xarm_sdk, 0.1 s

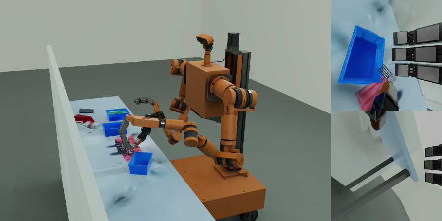R 347 -418 -72, 93 4 -37, -4 100 3, 114, tips -128 -30 147, -227 -162 111, -204 -195 108, -175 -220 96. L 619 408 100, 8 9 -99, 83 54 11, 24, tips -134 66 123, -124 97 121, -96 118 121, -72 142 110. Base. Camera 996 1958 858, -31 -89 -34, -94 33 0
right.set_servo_cartesian([346.9, -417.6, -72.0, 176.1, 68.5, 178.5])
right.set_gripper_position(850)
right.move_thumb(-128.5, -30.4, 147.1)
right.move_index(-226.5, -162.3, 110.9)
right.move_middle(-204.0, -195.1, 107.8)
right.move_ring(-175.4, -220.5, 95.8)
left.set_servo_cartesian([618.6, 408.2, 99.6, 173.5, -1.9, 123.1])
left.set_gripper_position(170)
left.move_thumb(-133.6, 65.5, 123.2)
left.move_index(-124.4, 96.6, 120.9)
left.move_middle(-96.0, 118.4, 120.9)
left.move_ring(-72.3, 142.3, 109.8)
base.move(0.0, 0.0, 0.0)

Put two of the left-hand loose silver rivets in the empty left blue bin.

right.set_servo_cartesian([346.9, -417.6, -72.0, 176.1, 68.5, 178.4])
right.move_thumb(-128.9, -29.8, 147.3)
right.move_index(-226.3, -162.2, 111.1)
right.move_middle(-203.9, -195.0, 108.0)
right.move_ring(-175.1, -220.2, 96.1)
left.set_servo_cartesian([611.7, 437.9, 98.9, 172.2, -1.2, 126.1])
left.set_gripper_position(164)
left.move_thumb(-133.6, 65.6, 123.1)
left.move_index(-124.8, 97.0, 121.2)
left.move_middle(-95.7, 118.1, 120.9)
left.move_ring(-72.4, 142.5, 109.8)
base.move(-0.1, 0.0, 0.0)
